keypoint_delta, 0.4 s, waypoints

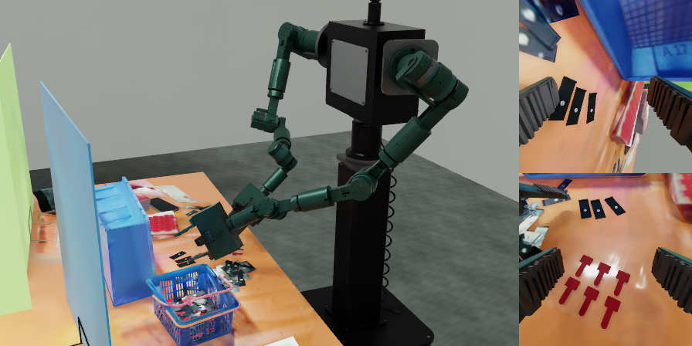R -101 842 1765, -69 66 -30, -40 1 92, 80. L -226 836 1635, -83 52 19, -47 -85 24, 80. Camera 911, 0 34 94, 100 0 0

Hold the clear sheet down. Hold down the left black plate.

R499515495478502553524501442 L483502503501501501501501500
